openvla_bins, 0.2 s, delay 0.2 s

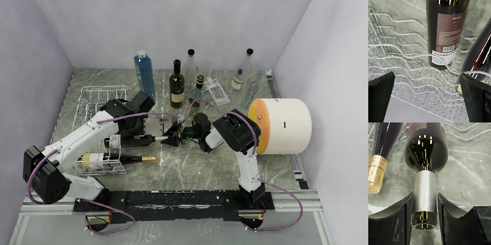R -95 75 987, -100 7 1, -5 -82 57, 28. L -224 25 865, -7 16 98, 4 99 -16, 86. Camera 931, 4 -52 -85

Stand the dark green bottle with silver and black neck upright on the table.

129 128 128 129 128 128 0 130 130 137 123 129 126 255
